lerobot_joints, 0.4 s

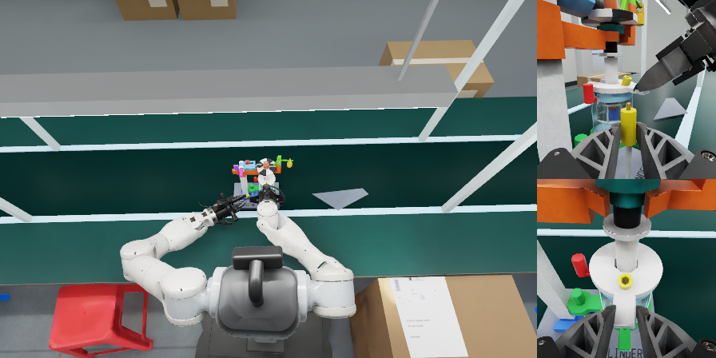R joints -71 -77 45 -104 56 37 -65, 499 -24 170, 81 1 -59, 2 -100 0, 20. L joints 42 -39 1 -77 -64 -36 -23, 473 71 154, 50 -87 -6, -87 -50 0, 12. Camera -152 -30 1395, 50 0 -86, -2 -100 -1
{"right_j1.pos": -70.9, "right_j2.pos": -77.0, "right_j3.pos": 44.6, "right_j4.pos": -104.0, "right_j5.pos": 55.5, "right_j6.pos": 37.5, "right_j7.pos": -64.6, "right_grip.pos": 24, "left_j1.pos": 42.4, "left_j2.pos": -38.8, "left_j3.pos": 1.5, "left_j4.pos": -77.5, "left_j5.pos": -64.5, "left_j6.pos": -36.1, "left_j7.pos": -22.7, "left_grip.pos": 15}

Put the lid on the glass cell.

{"right_j1.pos": -70.9, "right_j2.pos": -77.1, "right_j3.pos": 44.6, "right_j4.pos": -104.1, "right_j5.pos": 55.6, "right_j6.pos": 37.6, "right_j7.pos": -64.7, "right_grip.pos": 38, "left_j1.pos": 42.4, "left_j2.pos": -38.8, "left_j3.pos": 1.5, "left_j4.pos": -77.5, "left_j5.pos": -64.5, "left_j6.pos": -36.1, "left_j7.pos": -22.7, "left_grip.pos": 0}
